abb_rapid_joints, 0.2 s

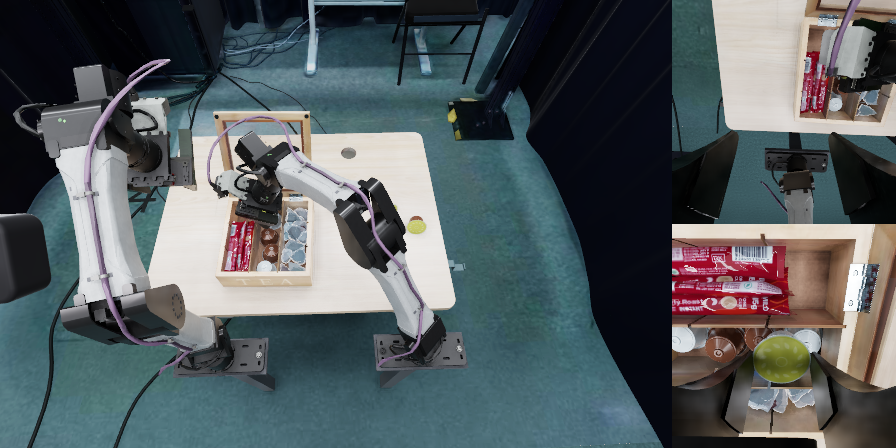R joints 44 128 111 -52 -19 -40, 333 140 87, 2 47 -88, 100 -3 0, 53. L joints 12 85 111 -88 4 9, 269 279 316, 47 2 -88, 3 -100 0, 87. Camera -143 -31 866, 50 -1 -87, -3 -100 0
T_ROB_R: MoveAbsJ [44.2,127.5,110.9,-52.0,-18.9,-40.4], vmax, fine, tool0;
T_ROB_R: g_MoveTo 53.3;
T_ROB_L: MoveAbsJ [11.9,85.1,110.6,-88.0,4.4,8.9], vmax, fine, tool0;
T_ROB_L: g_MoveTo 87.0;

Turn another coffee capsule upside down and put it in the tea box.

T_ROB_R: MoveAbsJ [44.0,128.0,110.5,-51.4,-18.8,-40.5], vmax, fine, tool0;
T_ROB_R: g_MoveTo 45.8;
